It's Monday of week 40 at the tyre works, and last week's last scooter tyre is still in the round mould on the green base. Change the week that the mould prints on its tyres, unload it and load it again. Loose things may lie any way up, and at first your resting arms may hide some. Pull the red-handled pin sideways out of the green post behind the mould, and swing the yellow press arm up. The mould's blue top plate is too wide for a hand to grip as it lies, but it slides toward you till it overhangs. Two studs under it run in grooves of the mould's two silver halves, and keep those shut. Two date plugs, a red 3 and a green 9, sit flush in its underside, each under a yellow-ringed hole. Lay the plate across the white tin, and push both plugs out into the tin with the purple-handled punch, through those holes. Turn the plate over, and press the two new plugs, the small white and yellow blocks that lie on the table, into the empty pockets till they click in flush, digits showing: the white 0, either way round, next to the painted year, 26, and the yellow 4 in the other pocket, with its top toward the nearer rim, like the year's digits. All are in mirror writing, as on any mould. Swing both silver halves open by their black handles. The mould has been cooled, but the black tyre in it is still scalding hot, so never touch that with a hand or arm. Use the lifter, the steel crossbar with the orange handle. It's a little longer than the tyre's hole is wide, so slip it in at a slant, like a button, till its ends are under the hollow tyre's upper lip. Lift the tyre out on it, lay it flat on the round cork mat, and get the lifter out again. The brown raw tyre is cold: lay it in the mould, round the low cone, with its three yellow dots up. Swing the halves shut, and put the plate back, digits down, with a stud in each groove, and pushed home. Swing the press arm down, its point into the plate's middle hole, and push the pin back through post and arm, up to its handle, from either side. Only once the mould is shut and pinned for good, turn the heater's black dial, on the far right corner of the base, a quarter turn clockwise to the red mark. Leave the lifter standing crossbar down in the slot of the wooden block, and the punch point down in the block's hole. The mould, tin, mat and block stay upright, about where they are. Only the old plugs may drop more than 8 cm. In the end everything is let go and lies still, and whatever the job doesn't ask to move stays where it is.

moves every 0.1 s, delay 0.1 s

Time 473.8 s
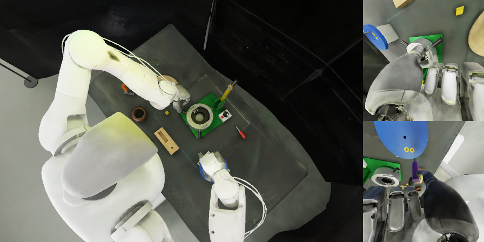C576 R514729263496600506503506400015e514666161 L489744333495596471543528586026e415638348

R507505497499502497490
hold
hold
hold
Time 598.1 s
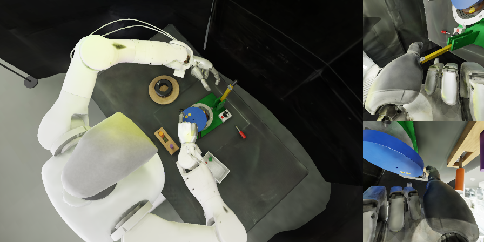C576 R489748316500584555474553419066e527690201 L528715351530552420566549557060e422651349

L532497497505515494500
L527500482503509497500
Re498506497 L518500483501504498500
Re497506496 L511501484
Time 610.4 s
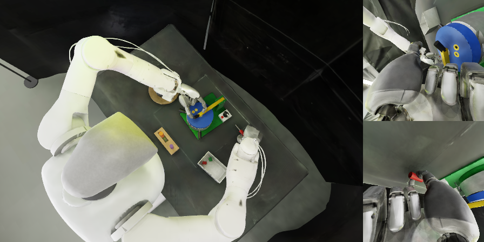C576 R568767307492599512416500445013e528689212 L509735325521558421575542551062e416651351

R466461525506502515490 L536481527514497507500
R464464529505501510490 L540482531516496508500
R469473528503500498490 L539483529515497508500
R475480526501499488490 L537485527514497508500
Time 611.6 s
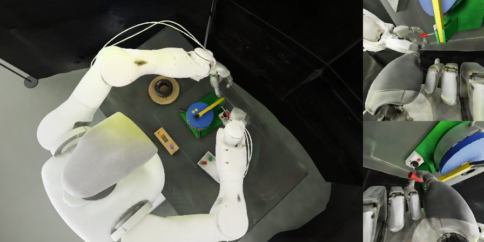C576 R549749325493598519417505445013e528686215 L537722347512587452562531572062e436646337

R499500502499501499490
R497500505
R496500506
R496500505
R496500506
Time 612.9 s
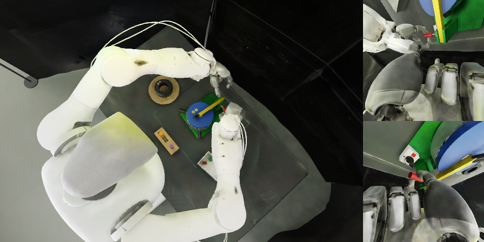C576 R545749331494598518416505446013e527687221 L537722347512587452562531572062e436646337

R497500504
R497499503
R497499503
R497500504
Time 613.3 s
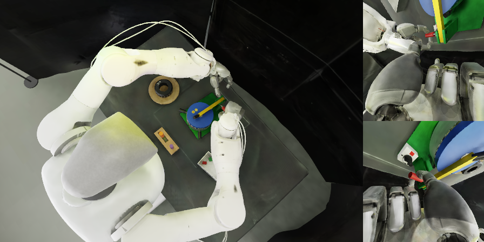C576 R544749332494598518416505446013e527687222 L537722347512587452562531572062e436646337

R497500504
R497500504
R497500503
R497500503
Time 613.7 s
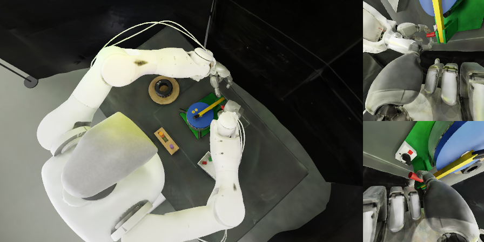C576 R543749334494598518416505446013e527687223 L537722347512587452562531572062e436646337

R497500503
R497500503
R497499503
R497499504e500496505
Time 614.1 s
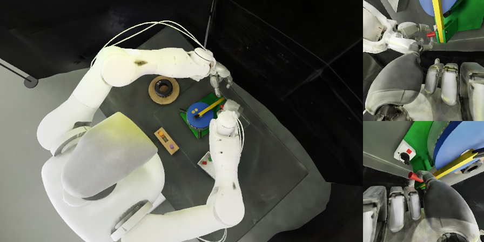C576 R542749335494598518416505446013e526687224 L537722347512587452562531572062e436646337

R497500504e500495505
R498500502
hold
hold
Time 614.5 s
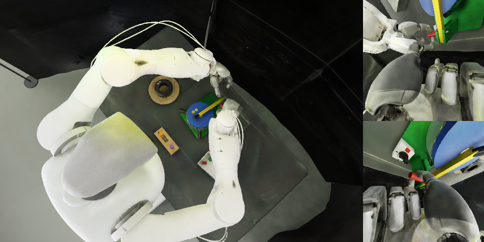C576 R542749336494598518416505446013e527686225 L537722347512587452562531572062e436646337

hold
R499499501
R498499502
R499499500500501500514
R500499499500500500511
R500499498500500500515
R501500498499500500507
hold
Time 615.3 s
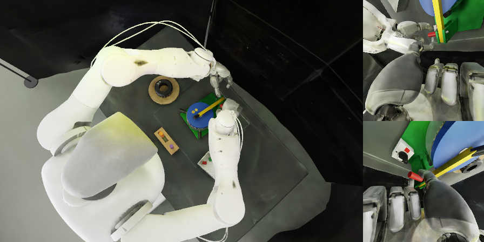C576 R541748335494598518416504446025e527686225 L537722347512587452562531572062e436646337

hold
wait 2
R507500490 L490499504
R514499481 L479497507
R517502478503505507500 L467493513
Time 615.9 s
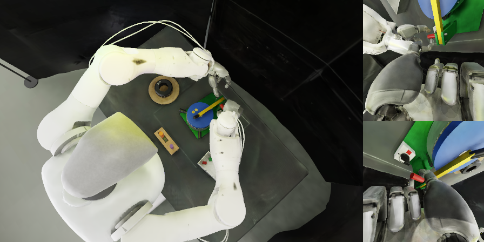C576 R544748331493598518416504446026e527686221 L532722348512587451562532572062e432643339

R516506479507510514500 L459492515
R510510487509513520509 L452490519
R505511495510515524509 L447490520
R504512497510516525510 L448490519
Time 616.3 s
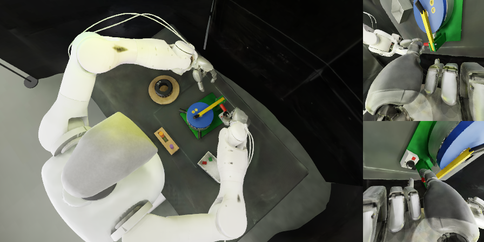C576 R548751326471590533409485461033e527690214 L512719356511587452562532572062e417635345

R504512497510516524507 L451490518
R503512497510515524508 L462492515500500499496
R503512497510515524506e496511495 L471493511
R503511498508513520507e497508497 L477495508
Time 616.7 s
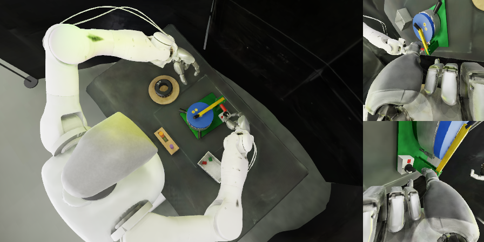C576 R550755325451568555413456477043e525696211 L495716362512587452562532572061e402630347

R503509498507511516505 L481496506
R498510504505508512500 L490498503
R494511509503505508500 L497499501
R491508512502502504500
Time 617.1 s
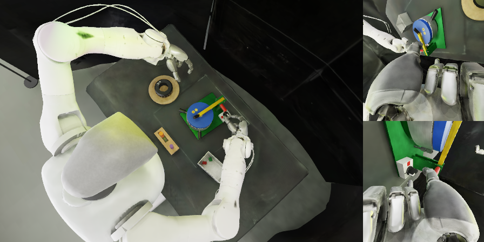C576 R549759327447554566420442484046e523700212 L490715363512587452562531572060e397629348

R492507512
R495504507
R498502502
hold
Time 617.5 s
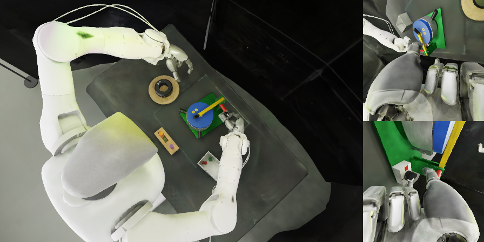C576 R547761330447553566421441484046e522701214 L490715363512587452562531572060e397629348

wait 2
R497500497499501499500
R495500495499503499500
R496501495500504500500
R497501496500505501500
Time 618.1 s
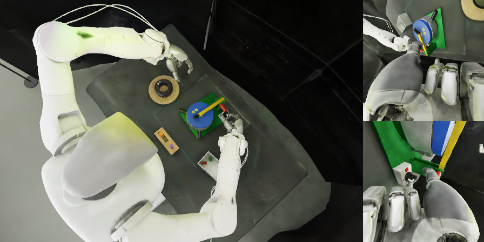C576 R546761329450553568420442487047e522702212 L490715363512587452562531572060e397629348

R498500497500506501500
R498500498500506500500
R497501498500505500500
R496501498500505500500e503495497
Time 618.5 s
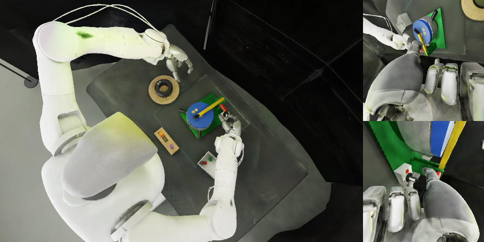C576 R545761328455553572419441493047e522702210 L490715363512587452562531572060e397629348

R496500499499506500500e503494498
R497499500500505500500
R496500500500505500500
R495500500500506500500
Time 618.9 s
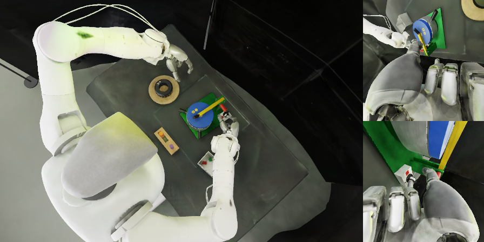C576 R544761328462553575419441500047e523701209 L490715363512587452562531572060e397629348

R495500500500505500500
R496500500500505500500e503494502
R496500501500505500500e504492504
R497499502500504500500
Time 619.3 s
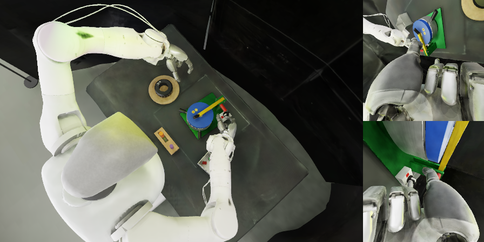C576 R542761327468553578419442507047e523701209 L490715363512587452562531572060e397629348

R497500502500503500500
R496500502500502500500
R496499502500502501500
R495499503500502501500e504492505
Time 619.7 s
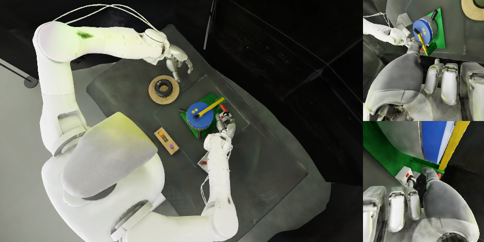C576 R542761328472554580420442511047e523700210 L490715363512587452562531572060e397629348

R499499498e506489502
R502498494500497500500
R504497493500497500500
R506498493
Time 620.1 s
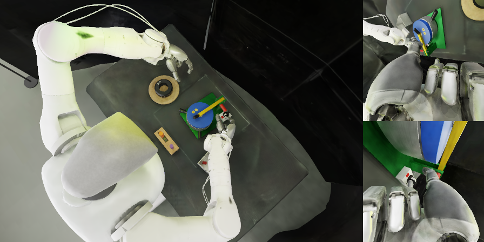C576 R542760326471554579420441510047e525697209 L490715363512587452562531572060e397629348

R504499495
R503498496e504491499
R503497495e505489499
R505496495
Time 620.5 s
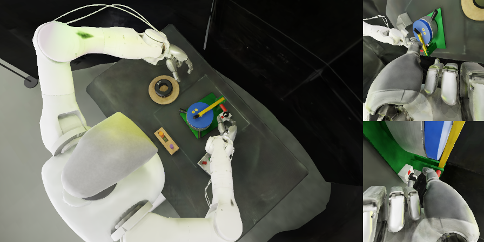C576 R544760324470554579420441510047e526695208 L490715363512587452562531572060e397629348

R504497496
R503497496
R503498496
R503498497
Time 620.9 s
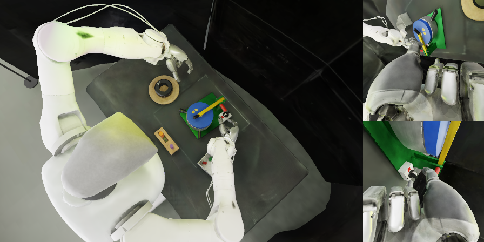C576 R545759322470554579420441510047e527693207 L490715363512587452562531572060e397629348

R502498497e503492500
R502498497e503491500
R503498498
R502498498
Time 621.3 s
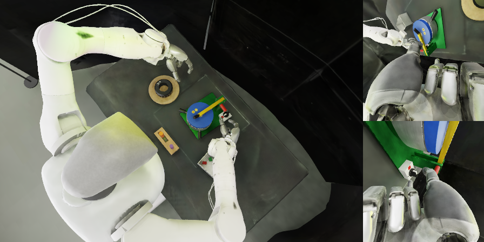C576 R546758321470554579420441510047e527691206 L490715363512587452562531572060e397629348

R502498497
R502499497
R502499497
R502498498
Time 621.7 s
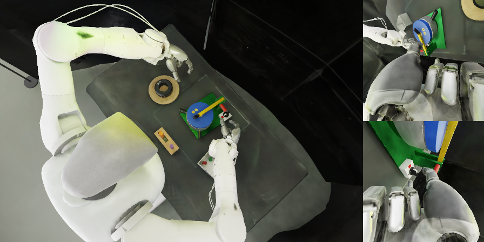C576 R547758320470554579420441510047e528690205 L490715363512587452562531572060e397629348

R502498498e503492500
R502498497e503492500
R503498498
R501499499
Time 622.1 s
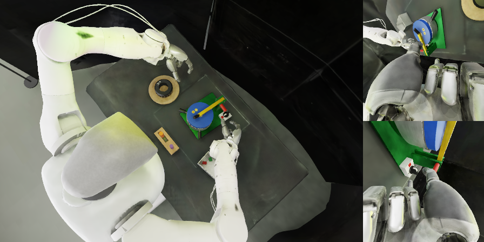C576 R548757319470554579420441510047e528688205 L490715363512587452562531572060e397629348

hold
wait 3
R504493493500499500505
R508485486500499500505
R513476478500500500509
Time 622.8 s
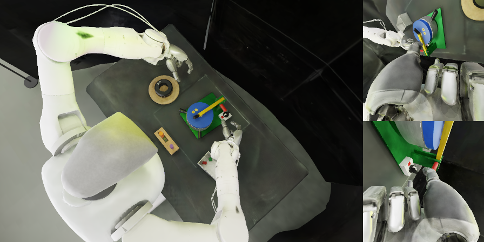C576 R549754316470553579420441509050e528685201 L490715363512587452562531572060e397629348

R516470473500500500507
R519466470500501499510
R519465469500501499507
R516471474500500500508
